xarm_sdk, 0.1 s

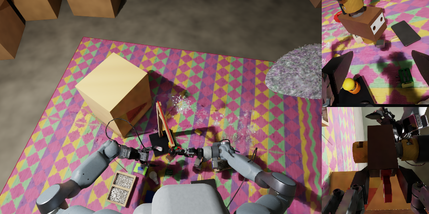R 388 -26 277, 6 100 -2, 0 2 100, 36. L 357 68 267, -8 -88 -47, -93 23 -29, 77. Camera 42 43 1476, 48 0 -88, -3 -100 -2
right.set_servo_cartesian([387.9, -25.7, 276.7, 91.1, 0.3, 176.6])
right.set_gripper_position(302)
left.set_servo_cartesian([357.2, 68.1, 266.7, -148.4, -56.7, -131.3])
left.set_gripper_position(648)

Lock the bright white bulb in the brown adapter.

right.set_servo_cartesian([388.0, -25.7, 276.7, 91.2, 0.3, 176.6])
right.set_gripper_position(0)
left.set_servo_cartesian([344.6, 72.1, 244.7, -149.8, -47.8, -132.2])
left.set_gripper_position(652)
